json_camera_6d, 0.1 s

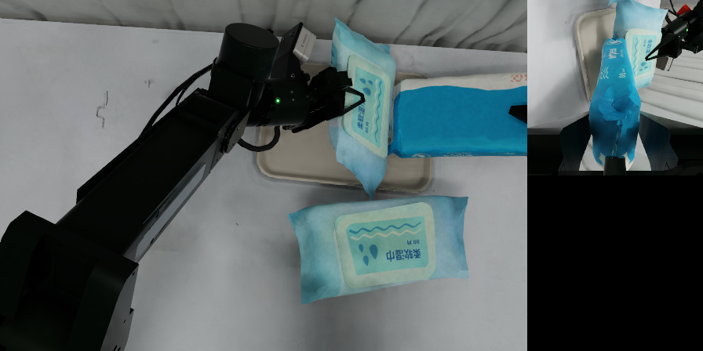R 328 -71 638, -84 -29 47, -40 -27 -88, 46. L 115 -98 664, 86 -9 51, -49 14 86, 32. Camera 712, 0 -22 -97
{"right": {"position": [0.328, -0.071, 0.638], "rotation": [-0.378, 0.919, -0.112, -0.398, -0.271, -0.876], "gripper": 0.046}, "left": {"position": [0.115, -0.098, 0.664], "rotation": [0.146, 0.986, -0.076, -0.495, 0.139, 0.858], "gripper": 0.032}}

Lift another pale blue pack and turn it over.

{"right": {"position": [0.327, -0.071, 0.638], "rotation": [-0.381, 0.919, -0.100, -0.449, -0.278, -0.849], "gripper": 0.000}, "left": {"position": [0.050, -0.126, 0.634], "rotation": [0.144, 0.987, 0.073, -0.552, 0.018, 0.834], "gripper": 0.000}}
